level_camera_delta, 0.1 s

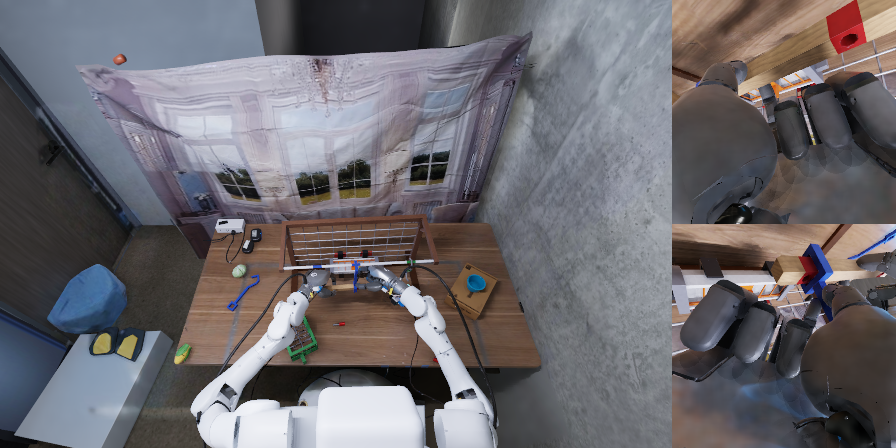R 50 1134 629, -71 70 -2, 2 -2 -100, 7, tips -43 -158 226, -45 -173 228, -17 -147 130, 6 -146 128, 25 -145 122. L -36 1169 624, 25 96 10, -8 -8 99, 16, tips -75 152 217, -76 177 217, -37 148 124, -17 150 124, 3 154 118. Camera 1346, -2 77 63, 100 3 0

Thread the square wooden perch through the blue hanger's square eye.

R500500500500500500493t500500500i500500500 L509499500500500500484r500500500
